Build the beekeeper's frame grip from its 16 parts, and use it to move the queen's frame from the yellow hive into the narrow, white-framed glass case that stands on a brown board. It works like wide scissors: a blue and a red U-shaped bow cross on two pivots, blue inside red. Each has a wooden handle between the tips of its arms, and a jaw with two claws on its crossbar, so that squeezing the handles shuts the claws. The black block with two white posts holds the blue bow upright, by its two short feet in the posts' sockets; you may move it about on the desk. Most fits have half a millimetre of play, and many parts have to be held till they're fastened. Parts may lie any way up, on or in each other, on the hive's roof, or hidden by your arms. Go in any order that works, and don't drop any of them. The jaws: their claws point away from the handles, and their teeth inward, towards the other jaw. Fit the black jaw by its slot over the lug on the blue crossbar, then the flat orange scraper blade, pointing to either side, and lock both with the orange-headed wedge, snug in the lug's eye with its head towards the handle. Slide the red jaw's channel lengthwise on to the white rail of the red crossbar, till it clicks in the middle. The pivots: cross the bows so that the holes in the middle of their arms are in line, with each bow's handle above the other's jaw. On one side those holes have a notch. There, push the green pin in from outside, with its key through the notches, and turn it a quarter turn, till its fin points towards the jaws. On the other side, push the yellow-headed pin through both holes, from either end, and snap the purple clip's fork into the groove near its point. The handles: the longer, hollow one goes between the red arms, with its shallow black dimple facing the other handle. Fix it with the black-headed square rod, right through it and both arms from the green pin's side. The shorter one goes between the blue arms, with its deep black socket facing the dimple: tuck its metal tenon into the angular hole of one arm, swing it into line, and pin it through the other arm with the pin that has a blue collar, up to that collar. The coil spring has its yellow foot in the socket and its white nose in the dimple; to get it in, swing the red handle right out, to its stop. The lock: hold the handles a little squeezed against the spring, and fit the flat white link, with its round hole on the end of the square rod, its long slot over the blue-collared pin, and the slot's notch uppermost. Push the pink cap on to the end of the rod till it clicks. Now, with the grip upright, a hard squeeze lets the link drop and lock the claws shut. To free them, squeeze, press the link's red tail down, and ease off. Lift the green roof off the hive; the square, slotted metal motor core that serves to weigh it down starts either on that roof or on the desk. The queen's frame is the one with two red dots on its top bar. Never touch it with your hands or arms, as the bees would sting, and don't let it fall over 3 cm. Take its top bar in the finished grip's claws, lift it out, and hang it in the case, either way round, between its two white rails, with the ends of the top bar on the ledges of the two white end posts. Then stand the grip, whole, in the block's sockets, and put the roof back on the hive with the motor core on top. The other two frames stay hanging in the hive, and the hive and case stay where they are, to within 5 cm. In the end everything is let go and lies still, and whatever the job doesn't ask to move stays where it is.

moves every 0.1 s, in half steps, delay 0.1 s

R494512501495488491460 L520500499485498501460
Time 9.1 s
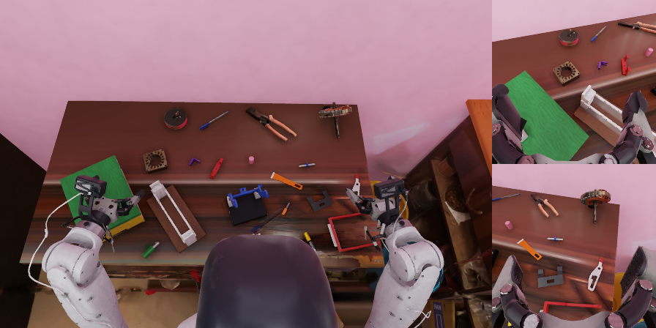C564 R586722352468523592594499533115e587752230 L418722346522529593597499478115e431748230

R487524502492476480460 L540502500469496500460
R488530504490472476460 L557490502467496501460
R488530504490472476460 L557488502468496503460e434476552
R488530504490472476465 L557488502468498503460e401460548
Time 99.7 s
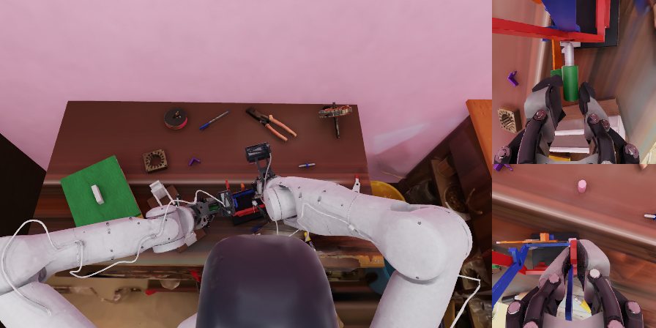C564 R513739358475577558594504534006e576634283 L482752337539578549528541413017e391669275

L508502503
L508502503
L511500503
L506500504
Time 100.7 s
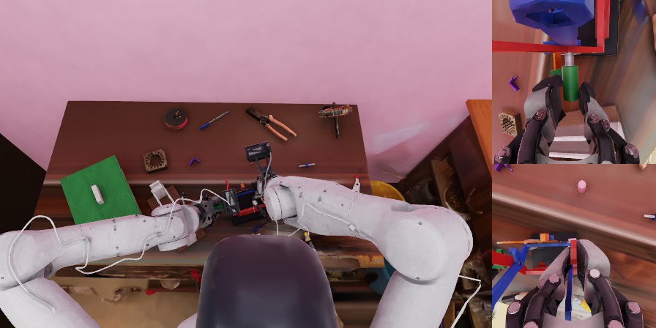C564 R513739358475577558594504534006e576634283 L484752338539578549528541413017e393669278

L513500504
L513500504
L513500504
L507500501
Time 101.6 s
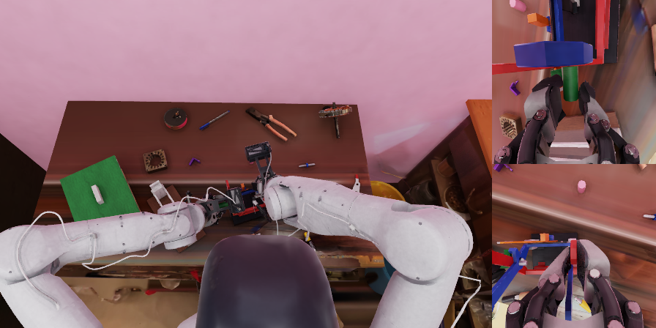C564 R513739359475577558594504534006e576634283 L487752338539578549528541413023e396669280

L500500500500502500511
hold
hold
hold
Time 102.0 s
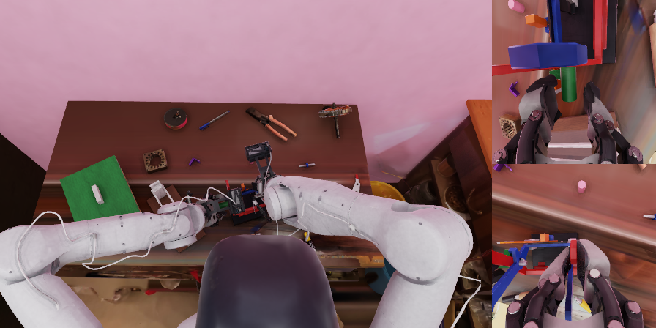C564 R513739359475577558594504534006e576634283 L488752338539578549527541413029e396669280

hold
L499502503516498505500
L500506504530498510500
L507512487531502511500
L505510488531502511500
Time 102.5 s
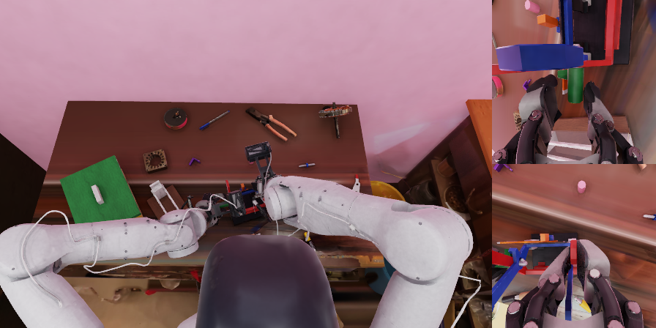C564 R513739359475577558594504534006e576634283 L487752341535569563526558423029e398669282

L504508487529502512500
L503508487529502512500
L503506489531500511500e528520524
L502508490531500511500e532528526
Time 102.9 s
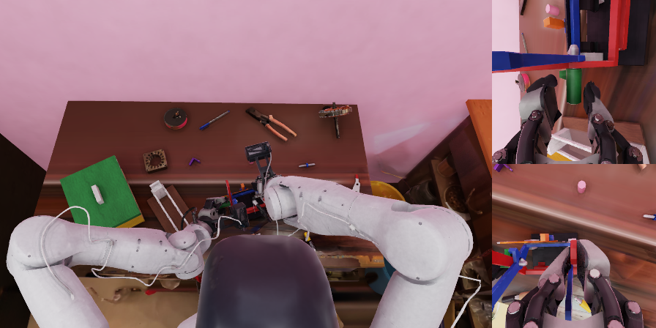C564 R513739359475577558594504534006e576634283 L487751341529554579520577440029e404671287

L503510489530500510500
L503510489531500511500
L503510492531500511500
L501510493529502512500e522558511
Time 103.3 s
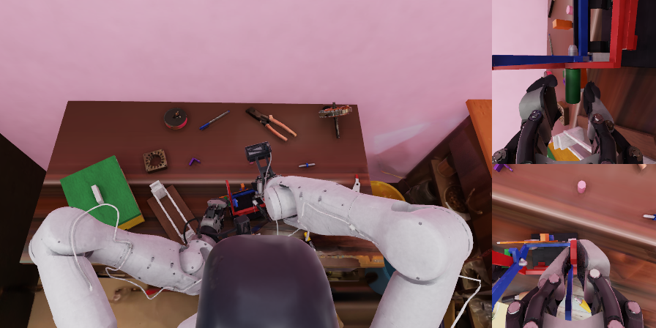C564 R513739359475577558594504534006e576634283 L488751340526533591513592463029e411677292

L498510496516500510471e494552496
L492514497501496502471
L500502500499500498482
L499502498500500500483
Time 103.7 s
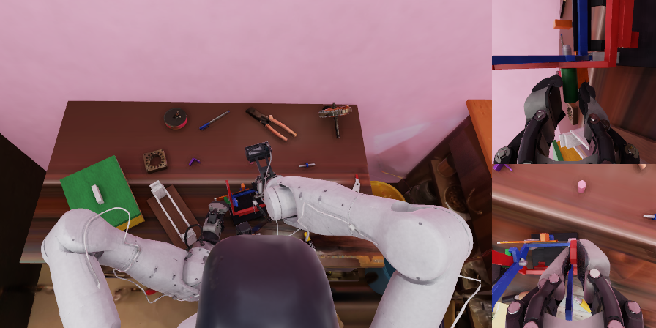C564 R513739358476577558594504534006e576634283 L487752340525530592511594467018e412681293

L499502498500500500483
hold
hold
hold
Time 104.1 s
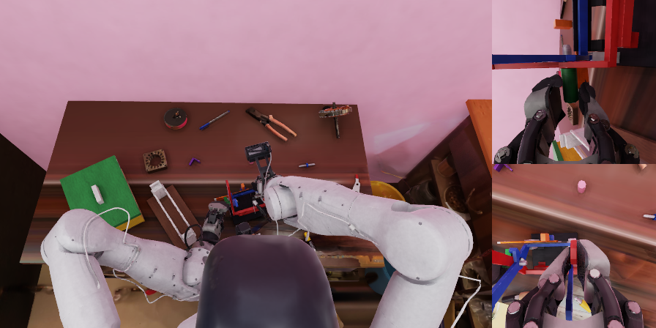C564 R513739358476577558594504534006e576634283 L487752340525530592511594467018e410681291

hold
L501502497484500495490
L501502497468500490490
L499500498463500490490e440492461
L499500498463500490490e441500460
L499500498462500488490
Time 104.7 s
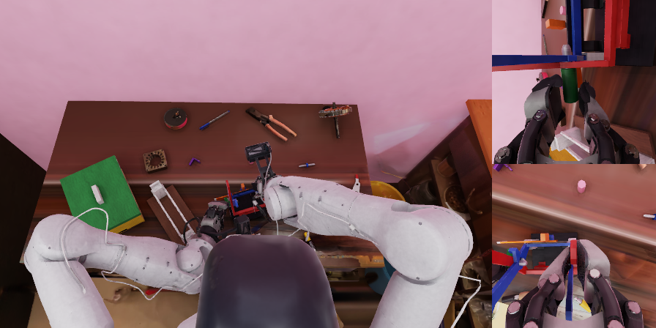C564 R513739358476577558594504534006e576634283 L487753339528549582518582445018e403678287

L499500498462500488490
L500500500462500488490
L498500501465500489490
L498500501465500489490
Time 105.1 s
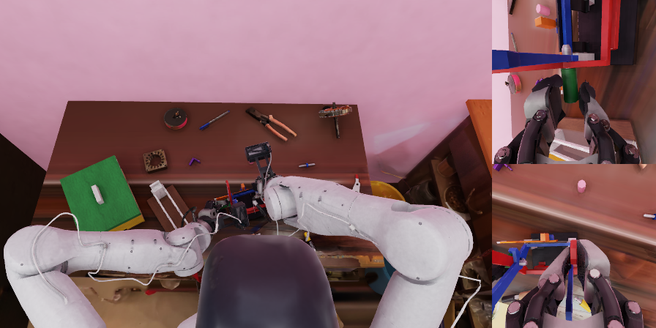C564 R513739358476577558594504534006e576634283 L488753339535569564525559423018e396676281

L498500501463500490490
L498500501463502490490
L498500501463500490490e492508493
L498502501463500490490e496512497
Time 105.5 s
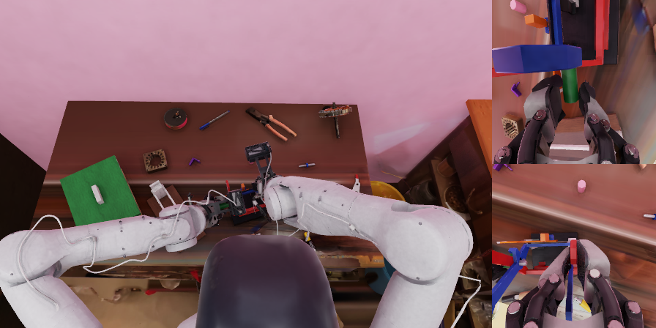C564 R513739358475577558594504535006e576634283 L488753338540579546527537411018e394675279

L498502501462500488490
L498502501462500488490
L499502503465500489490
L499502503465500489490
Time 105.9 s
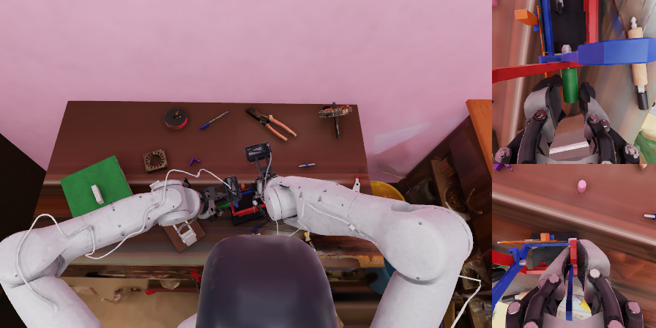C564 R513739358475577558594504535006e576634283 L488753338548585523529509405018e395677280

L498504501463500490490
L498504501463500490490
L498504501463500490490
L498504501463500490490
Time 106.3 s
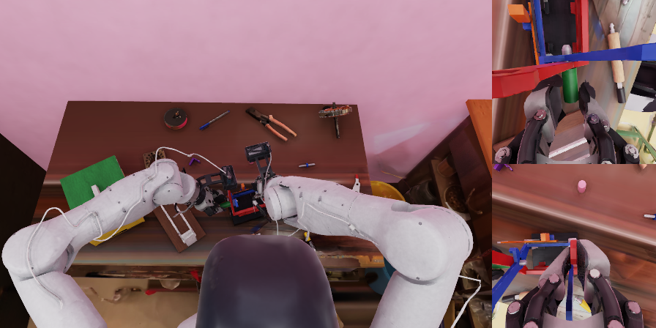C564 R513739358475577558594504535006e576634283 L488753337556583500529481406018e399678284

L499504503464502491490e533528526
L499506503479502495490e522524516
L499506503
L497504499
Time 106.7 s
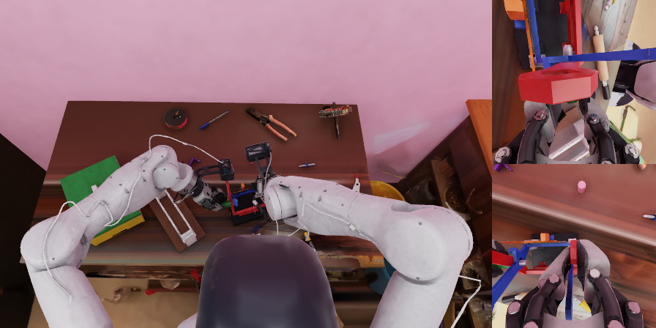C564 R513739359476577559594504534006e576634283 L488753337560579487526465410018e403681287

L497504499
L499504498
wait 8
R499500498500502500514 L498502501499500503514
R499500498500502500514 L498502501499500503510
R500502500500500500511 L500500500500500500508
L503496501
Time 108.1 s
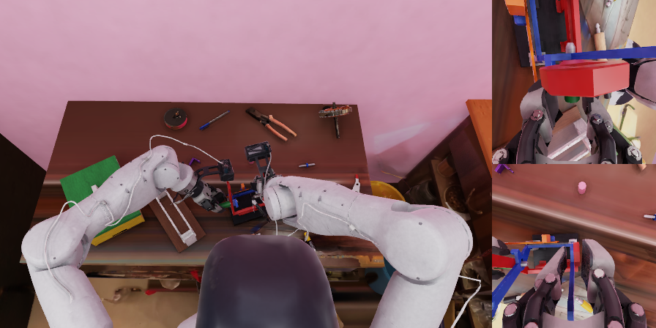C564 R512738359475577559594504534018e576633282 L488754337559580486527465410026e403681287

L503496501
R504504498 L503496501
R504504498 L503494501
R510476477 L480468508502498499500
R518448457 L457442517
R518432452500498500513 L452458538505488506500
